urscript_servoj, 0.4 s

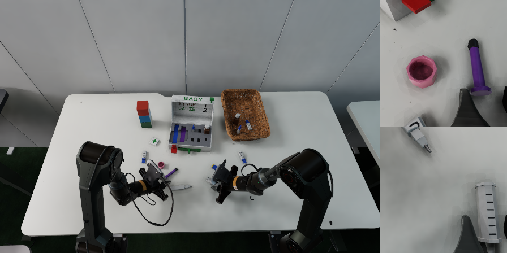R joints 34 112 -28 -32 -25 4, 244 -84 13, 29 49 -82, 86 -51 -1, 36. L joints -16 122 -19 31 -55 5, 266 134 13, 46 -57 -68, -77 -64 2, 36. Camera -89 43 963, 55 -2 -84, -2 -100 1
servoj([0.5875, 1.9499, -0.4881, -0.5529, -0.4428, 0.0754]) # right
rq_move(161) # right
servoj([-0.2725, 2.1217, -0.3267, 0.5367, -0.9601, 0.0807]) # left
rq_move(161) # left

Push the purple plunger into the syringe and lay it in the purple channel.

servoj([0.5929, 1.9532, -0.4987, -0.5528, -0.4522, 0.0697]) # right
rq_move(237) # right
servoj([-0.2740, 2.1211, -0.3350, 0.5291, -0.9629, 0.0929]) # left
rq_move(233) # left
